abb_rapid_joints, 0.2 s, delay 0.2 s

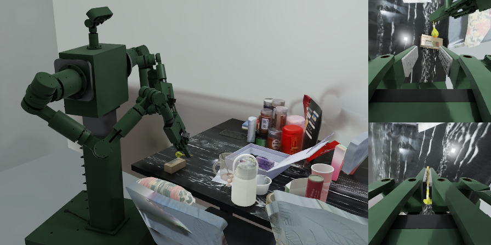R joints 143 -104 47 81 34 -97 -117, 476 -31 88, 23 43 -87, -1 -90 -44, 3. L joints -110 -118 155 -127 4 131 -54, 354 56 177, 33 -39 -86, -27 -91 31, 42. Camera 1033 -1614 854, -32 88 -34, 94 34 0
T_ROB_R: MoveAbsJ [142.7,-104.4,46.7,80.8,34.0,-96.7,-116.7], vmax, fine, tool0;
T_ROB_R: g_MoveTo 2.9;
T_ROB_L: MoveAbsJ [-109.6,-117.7,155.2,-127.1,3.9,131.2,-54.2], vmax, fine, tool0;
T_ROB_L: g_MoveTo 41.6;

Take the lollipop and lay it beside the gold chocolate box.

T_ROB_R: MoveAbsJ [150.5,-105.8,42.8,70.8,39.7,-97.6,-130.7], vmax, fine, tool0;
T_ROB_R: g_MoveTo 0.0;
T_ROB_L: g_MoveTo 43.1;
